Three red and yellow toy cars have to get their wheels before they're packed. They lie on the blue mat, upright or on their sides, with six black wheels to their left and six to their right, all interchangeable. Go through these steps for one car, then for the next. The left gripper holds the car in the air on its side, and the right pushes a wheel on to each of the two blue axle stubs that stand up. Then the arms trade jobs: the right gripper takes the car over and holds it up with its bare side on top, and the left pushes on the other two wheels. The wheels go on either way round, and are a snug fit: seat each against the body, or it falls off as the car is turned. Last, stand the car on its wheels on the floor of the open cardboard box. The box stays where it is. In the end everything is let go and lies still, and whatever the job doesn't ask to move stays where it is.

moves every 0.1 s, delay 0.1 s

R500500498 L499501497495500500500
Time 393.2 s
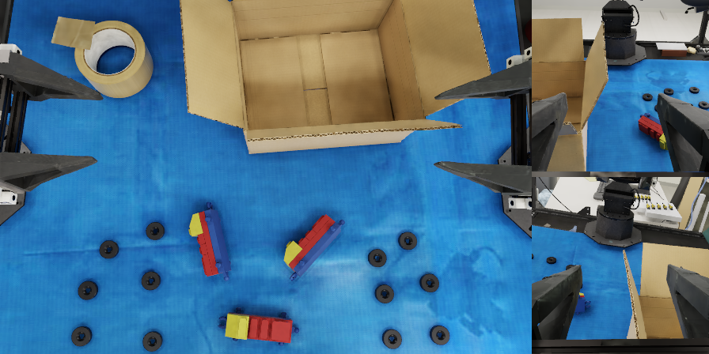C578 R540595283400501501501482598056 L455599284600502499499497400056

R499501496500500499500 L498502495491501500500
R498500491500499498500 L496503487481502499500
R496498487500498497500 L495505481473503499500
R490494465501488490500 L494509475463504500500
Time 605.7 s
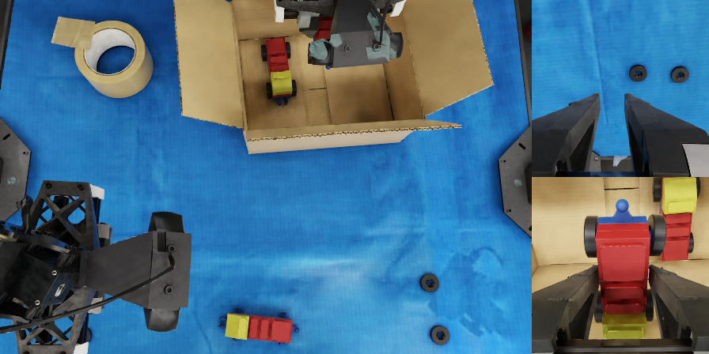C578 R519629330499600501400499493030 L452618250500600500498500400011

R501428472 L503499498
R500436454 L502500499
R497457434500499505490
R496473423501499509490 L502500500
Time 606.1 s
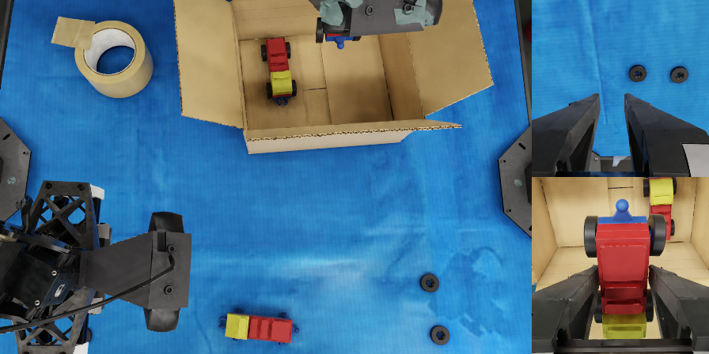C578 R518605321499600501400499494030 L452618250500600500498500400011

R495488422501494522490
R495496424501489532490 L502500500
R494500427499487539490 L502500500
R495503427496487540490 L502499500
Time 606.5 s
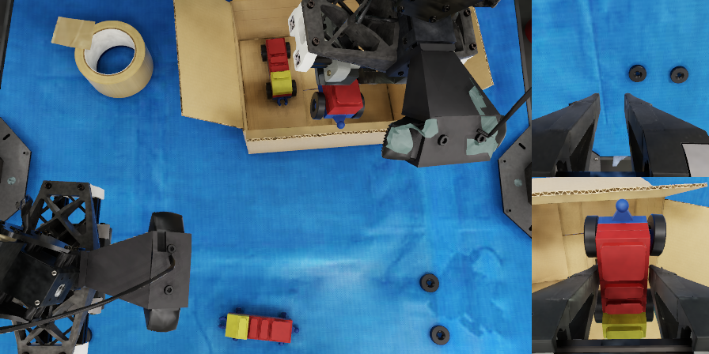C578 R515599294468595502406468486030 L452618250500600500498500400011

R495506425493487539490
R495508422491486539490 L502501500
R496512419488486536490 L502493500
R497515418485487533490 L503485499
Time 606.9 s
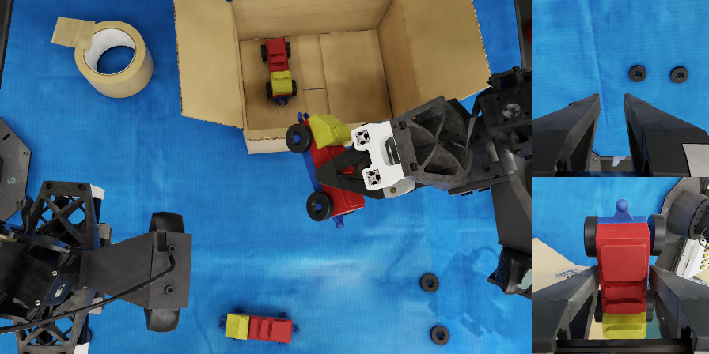C578 R513599268426566487438425477030 L452618250500600500498500400011

R497520419484488529490 L518482496500493500500
R498523420484488527490 L535482490500486500500
R491543440487494521490 L553489485499473500500
R484560459488500517490 L566497483500464500500
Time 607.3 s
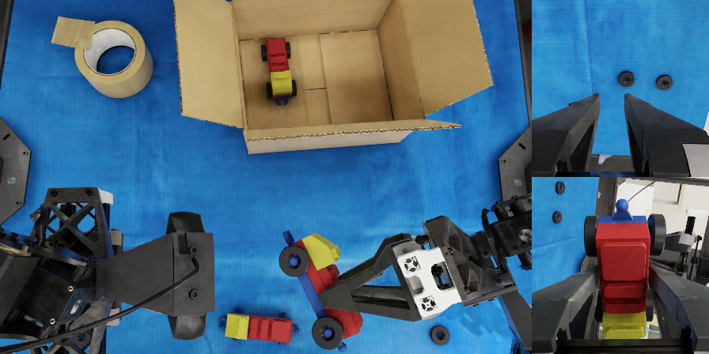C578 R512603241410528466475404487030 L460612247500600499510499401011

R479569489492506514490 L572502481500459500500
R479569507493509513490 L571502480499458499500
R482560516495508510490 L566503482499462499500
R485552518496505506490 L561503484500465499500
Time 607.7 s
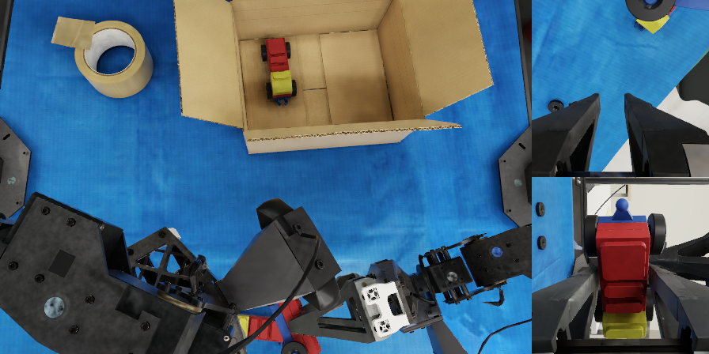C578 R505622236405505470495400498030 L484614239499600499557500418011

R490540514498502502490 L546509490500474499500
R493530509 L532514493500483499500
R496517503 L519513498500491498500
R498511501 L510511501500495499500
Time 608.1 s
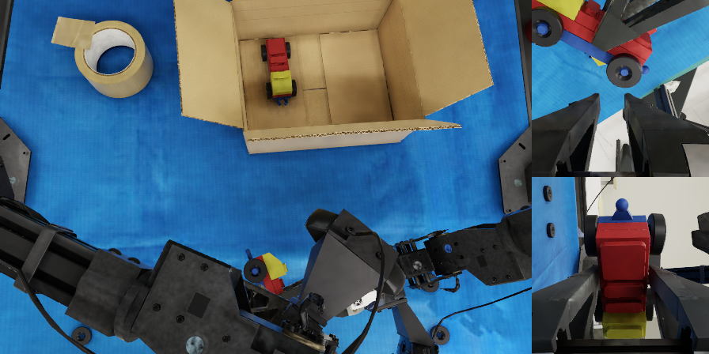C578 R501633241404500473500400500030 L500619234499600499578501438011

R499508500 L506503504500497498500
R500507500 L502498504
R500507501 L501497505
R499506500 L500496505
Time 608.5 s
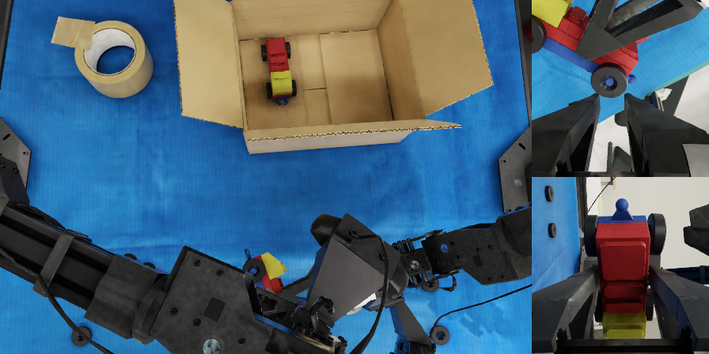C578 R501633241404500473501400500030 L502621233500600499580500440011

R500509501 L500497505
R500507500 L500497506
R500507501 L500497505
R500508501 L500495505
R500508500 L501495505
R500507500 L500496506
R500507501 L500497506
R500509500 L501496506
R499507500 L500495504
R500507500 L500497505
R500507500 L500496505
R500508500 L500496505
R500507500 L501495506
R500506500 L500496505
R500507500 L501496506
R500508501 L500495505
R500507500 L501495505
R500508500 L500496505
R500507500 L500496505
R500508500 L501496504
R500507500 L501495505
R500506501 L499498506
R500506500 L498499506500499498500
R500507500 L498501506
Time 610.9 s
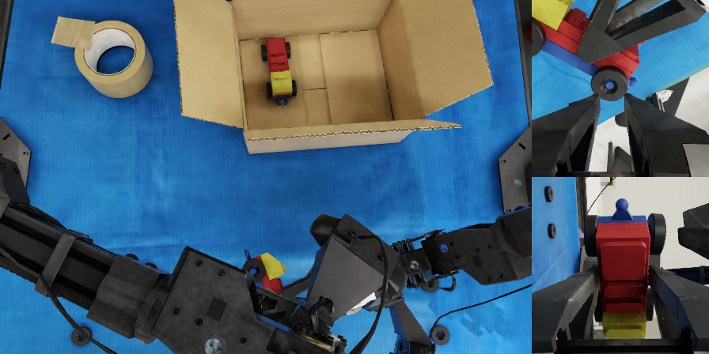C578 R501633241404499473501400500030 L501623233499600499580501440011

R500508500 L498496505
R500508500 L498491506
R500507500 L499490505
R500507500 L499492505
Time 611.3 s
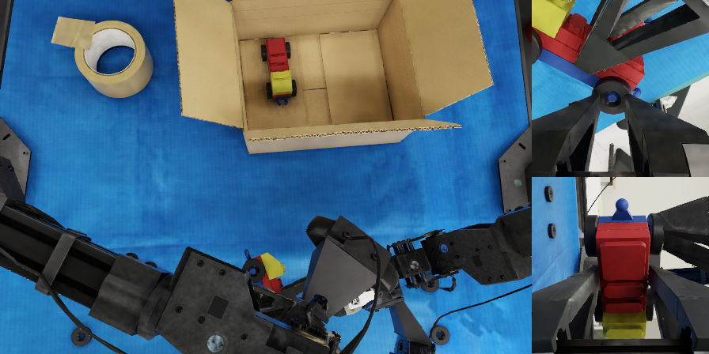C578 R501634241404500473501400500030 L501627233499600499580501440011

R500505500 L499493505
R500504500 L499493505
L500494505
L500493505
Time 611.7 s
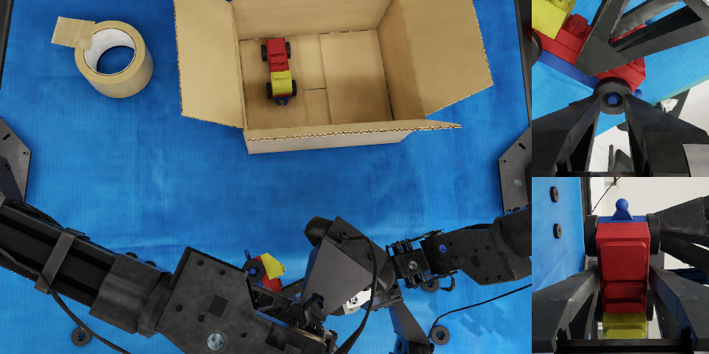C578 R501635241404501472499400500030 L501629233499600499580500440011

L500494505
L500496505
L499496504
L500498505
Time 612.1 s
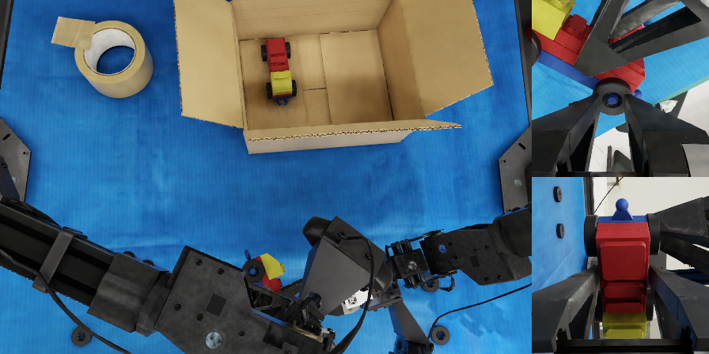C578 R501636241404502472498400500030 L501629233500600499580499440011

L500500505
R500498501 L499502505
R500498500 L500500500500500500500
R499497501 L500500500
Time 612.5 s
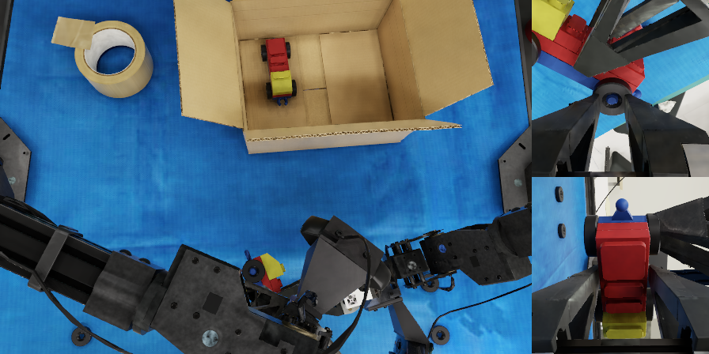C578 R501636241404502472498400500030 L501630233501600498580498440011

R500497499
R500497500
R499497500
R500497500
R500497500
R500497500 L500492502
R499497501 L501483501
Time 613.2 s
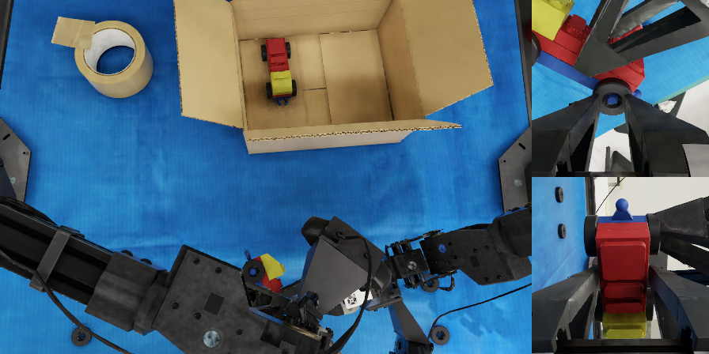C578 R501636241404502472498400500030 L501630233500600499580499440011

R499497500 L496463502500502498500
L490447502499505498500
R504495500501499496490 L465453506499518497500
R507493500502499491490 L440465509499530497500
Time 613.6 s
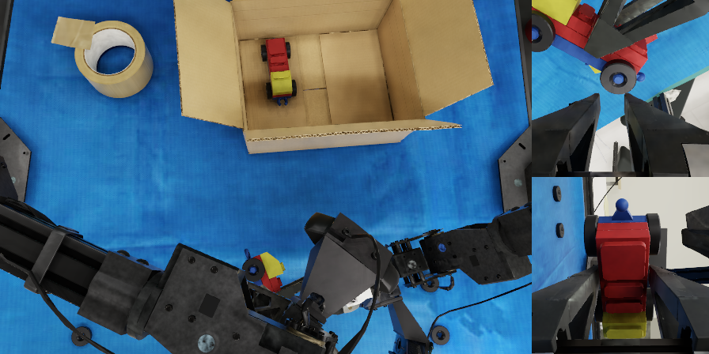C578 R501635241404502473498400500030 L498622234498600500577501436011

R517486505503498482490 L427480517499538497500
R525481507504497475490 L425493523500540498500
R532474509506497470490 L430501528500537499500
R537472510507497467490 L436503528500535499500
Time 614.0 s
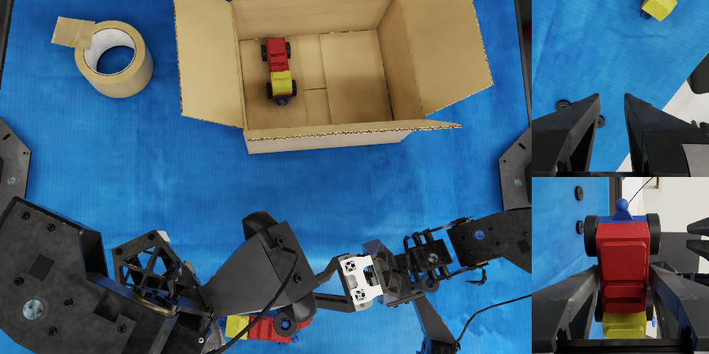C578 R506629243407523471477403498030 L474617240499600499540500409011

R536467513507498467490 L447502525500529499500
R524476510506498478490 L469501515500516499500
R523474511507499477490 L474502511500514500500
R525473518510502470490 L479503510500512500500
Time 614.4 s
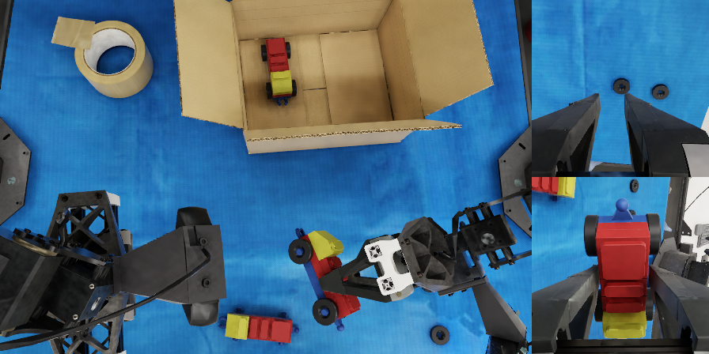C578 R517619247421554471446416491030 L458618248499600499510499401011

R531467528512504462490 L481501508500510499500
R528472535513507459490 L489500505500506499500
R525475539513509457490 L495500502500503499500
R521483538513509456490 L498500500
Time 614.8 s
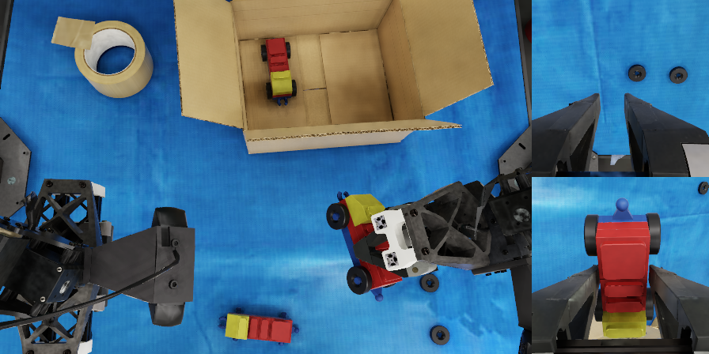C578 R526609257450585485415448487030 L453618251499600499500499400011

R518488538512508456490
R514492552509505466490
R512494564506502475490 L498501500
R508496574502500486490
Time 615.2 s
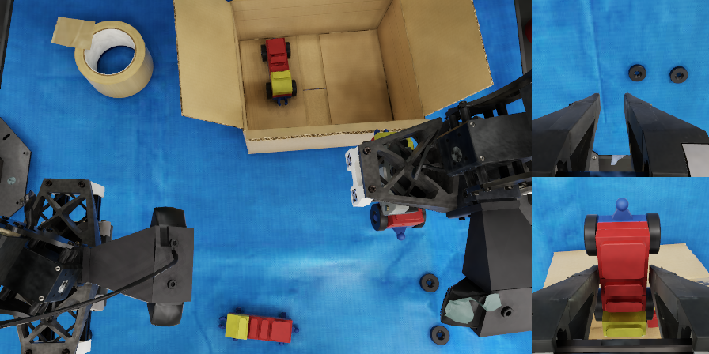C578 R531604273492600500401492492030 L453618251499600499500499400011

R507500576500499493490
R506501576499498497490 L498499499
R506502575499498498490
R502509572499498498490
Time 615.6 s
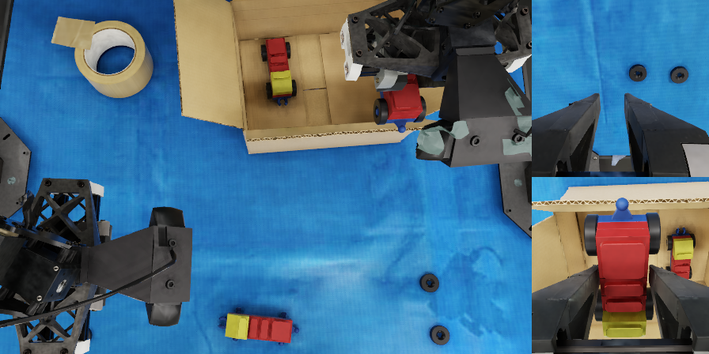C578 R533603301498600502400499493030 L452618251500600499500499400011

R500516571499498498490
R492537556498498498490
R486554542498498499490
R481568519498497498490
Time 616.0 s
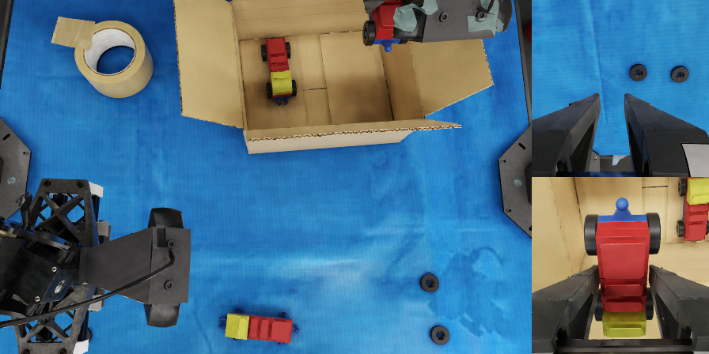C578 R532611326498600502400498495030 L452618251500600499500499400011

R480576505498496498490
R481575496498496497490
R482571494499496498490
R485561492498496497490
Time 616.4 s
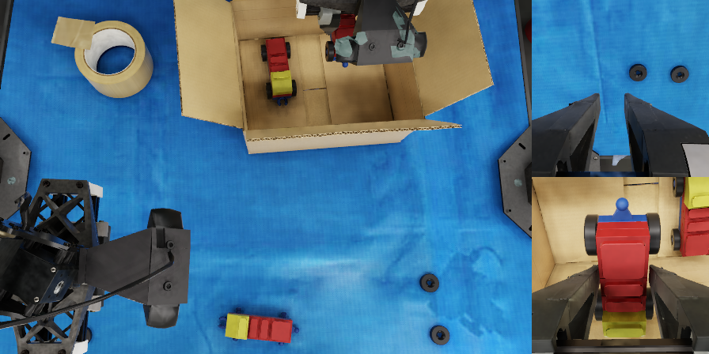C578 R524635331497600502400498494030 L452618251500600499499499400011

R489551492498497497490
R493535493499498498490
R496526493499497498490
R499515493499497498490
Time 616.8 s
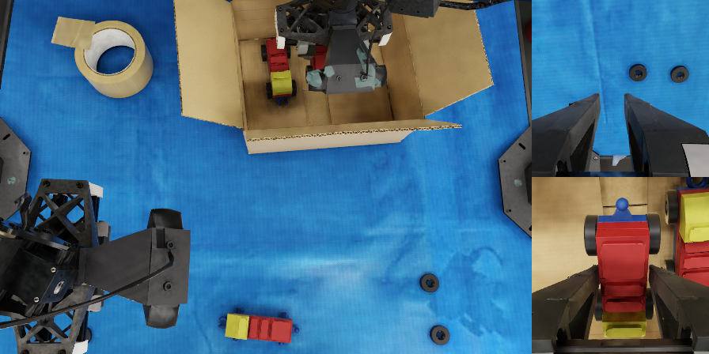C578 R520650331497600502400497494031 L452618251500600499499499400011

R501509492498497497490
R502506491498497497490
R502504493498497497490
R502503492499497498490
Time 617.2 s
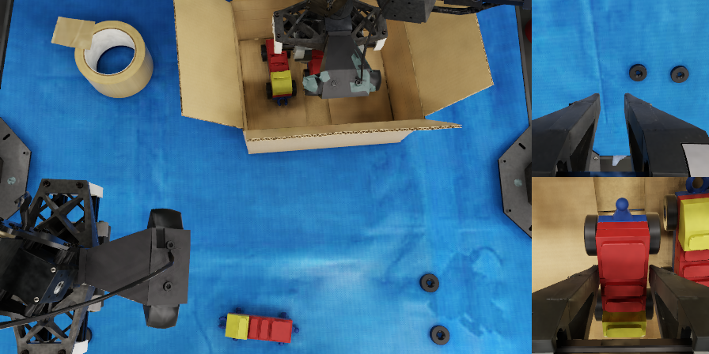C578 R519653331497600502400498494031 L452618251500600499499499400011

R502503493498497498490
R503503493498497497490
R502502492498497497490
R503502493499497497490
R503503493499497497490
R501502494499497498490
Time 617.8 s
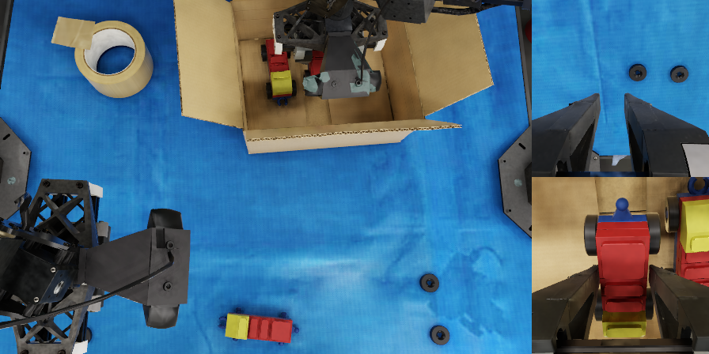C578 R519653330498600502400498494031 L452618251500600499499499400011

R501502493499497498490
R502502494499498498490
R502502493499498498490
R502503493498497498490
R502502493498497498490
R502502493499497498490
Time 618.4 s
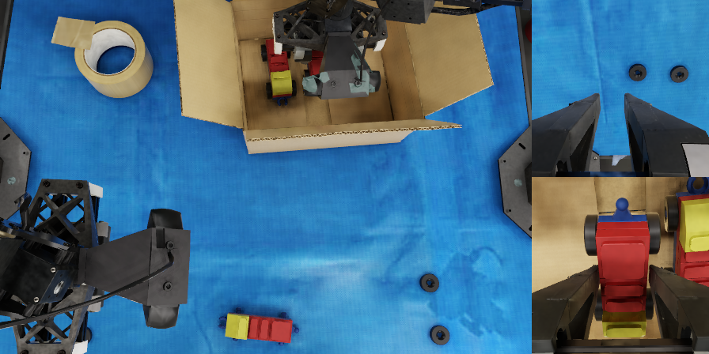C578 R519653330498600502400498495031 L452618251500600499499499400011

R502502493499497498490
R502502493499497498490
R502502494499497498490
R503502493498497497490
R501501494499497498490
R502502495499497498490
R501501496499497499490
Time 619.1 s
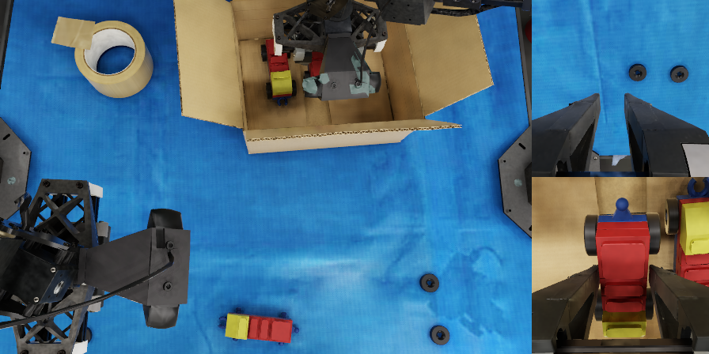C578 R519653330498600502400498494031 L452618251500600499499499400011

R501502496499497498490
R501507495498497498490
R502513493498496497490
R502515494498496498490
R501515493498496498490
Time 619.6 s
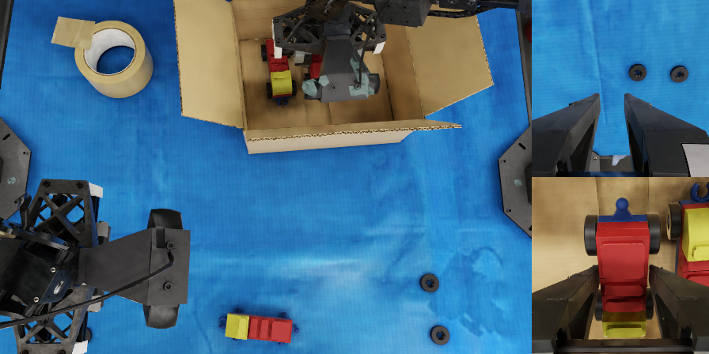C578 R520655330499600501400499493031 L452618251500600499499499400011

R502512494498497498490
R502510495499497499490
R502508494499497499490
R501508495499498499490
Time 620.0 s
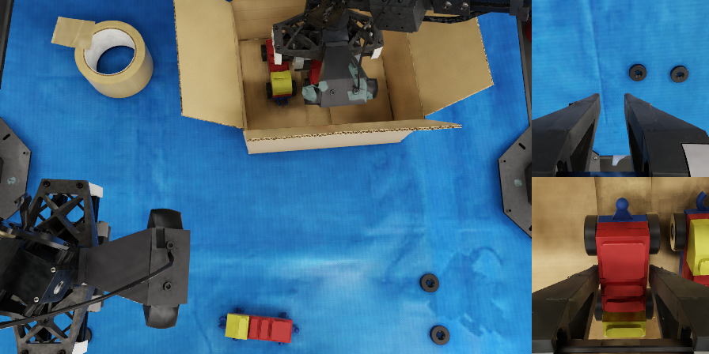C578 R520658329499600501400499492031 L452618251500600499499499400011

R502507495498497498490
R502505495498498498490
R502504495499498498490
R501503496
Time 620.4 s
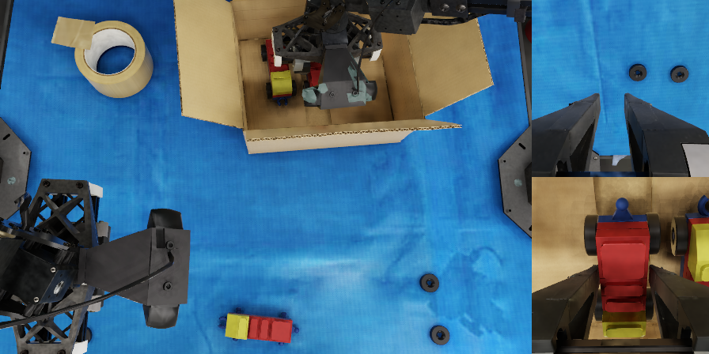C578 R520660329499600500400499492031 L452618251500600499499499400011

R502502495499498498490
R502502495499498498490
R501502496
R501503496
R502503495
R501502495499497498490
R501502495
R501502496
R501501496
R501502496
R501501496
R500501495
R502502495
R501502496
R501502497
R501502497
R501501497
R501502496
R501501496
R500501496
R501502496
R501502497
R501501497
R500500498499499500514 L502501499500505500540
R501501496499499499512 L504503498500509499540
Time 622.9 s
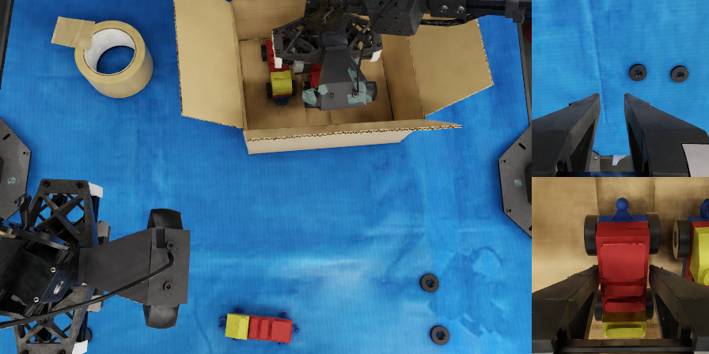C578 R520660329500600500400500492032 L452618251500600499498499400017

R501493497499499499508 L510507495500520497531
R500485498 L515510493500528495512
R499466497 L517514490501536494500
R498448498 L517516488502540494500
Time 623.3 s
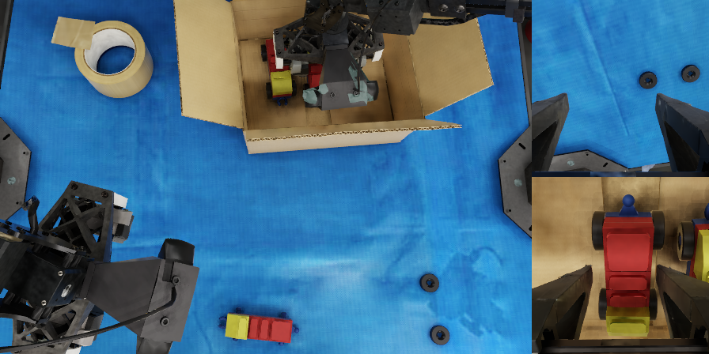C578 R521658328502600499400502492041 L456620249505600498472500404054

R498430499 L518517487503541493500
R498423497 L517518488504541493500
R500419495 L517518487505541493500
R502419491 L516518488506542492500
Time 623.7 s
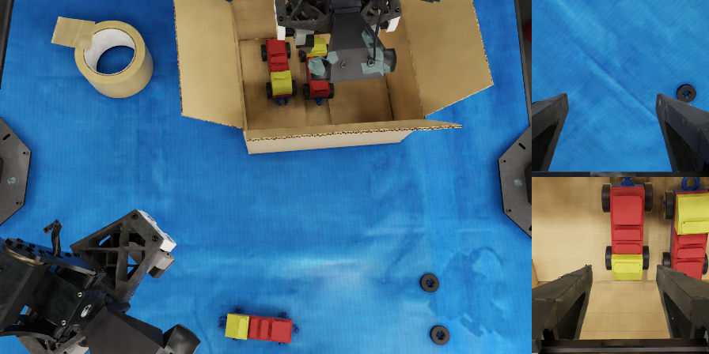C578 R520637329502600499400502492041 L462624246514599497428508431055

R508428474500498500500 L516518488507541492500
R514436459 L516518488507541492500
R518457442500500500500 L517518488508540492500
R523472433500502501500 L516518488509540492500
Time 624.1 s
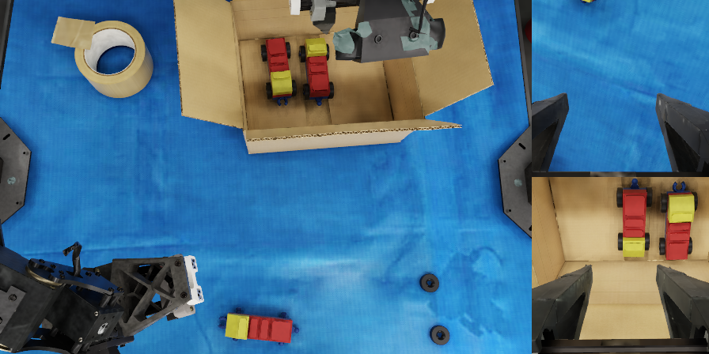C578 R523614320502600499400502492041 L468628242523597495405522479055

R527487428500512500500 L515518487510540492500
R528495427500523500500 L515518487511540492500
R528501429500528500500 L515519487512539492500
R530507430500530499500 L515520489513539491500
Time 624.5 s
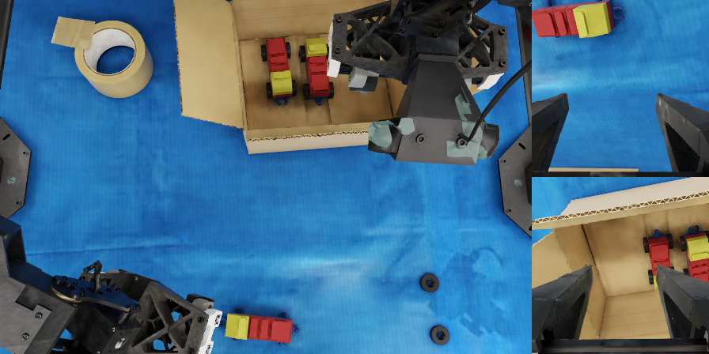C578 R532609295502600500401502514041 L475633239532595493411532531055

R531518433500531499500 L515520489514539491500
R532525436501531499500 L515520490514538491500
R533536440501531499500 L515520491516538491500
R533543445501531499500 L514520492516538491500
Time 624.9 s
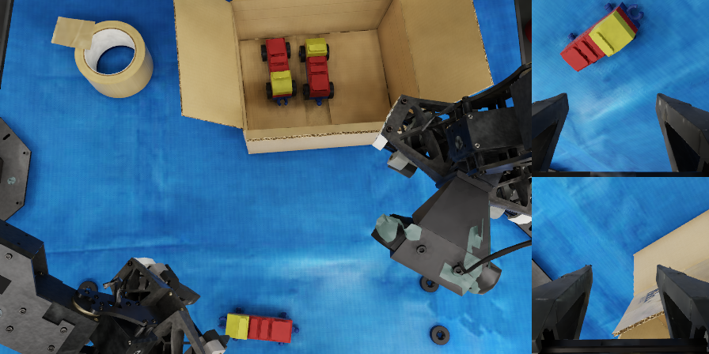C578 R544615272502600501416502555041 L481638235540591492442532575055

R532548450501531500500 L514521493517537491500
R532551453501531500500 L514521494518536490500
R530557458501531500500 L514522496518533491500
R527561463501532500500 L512521496518532492500
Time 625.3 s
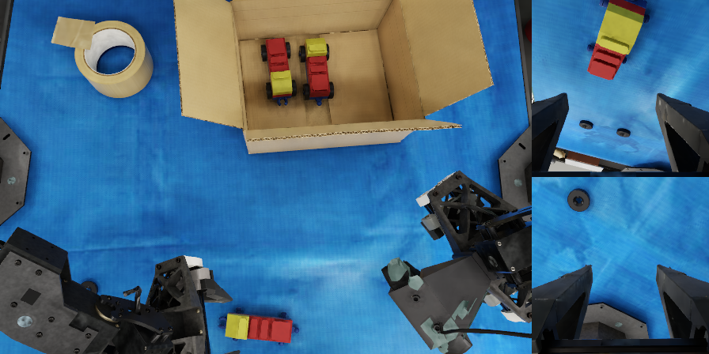C578 R555631255502600502448500585041 L488643233548587491487517598055

R520564475501529499500 L514525497513524494500
R514565484501526499500 L517528497509517495500
R508557493501518499500 L516524499505508498500
R506549498501510498500 L513519502503503499500
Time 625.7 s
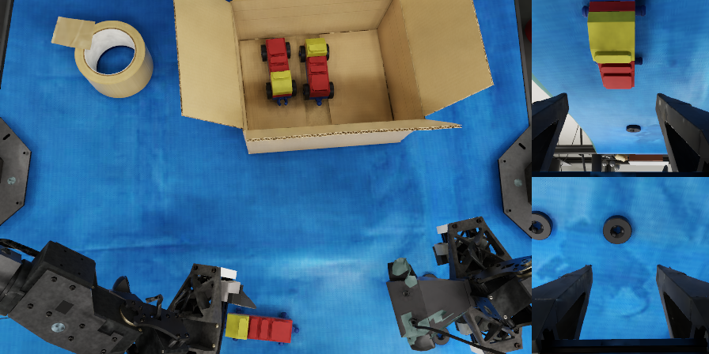C578 R562652247502600501483499599041 L493651231552584489516502599055

R504536500501503499500 L509509502
R504526501 L505504501
R504515500 L504500501
R504510501 L503500501
